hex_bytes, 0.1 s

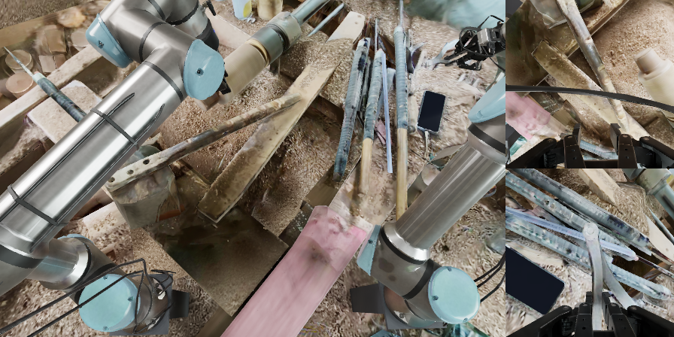R 655 797 761, -40 87 28, -12 -35 93, 17. L -81 581 498, 27 96 5, -18 0 98, 44. Camera 968, -2 91 42, 100 2 0

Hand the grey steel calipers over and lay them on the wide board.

8AB840835834805748FFF8008008008008008007ED
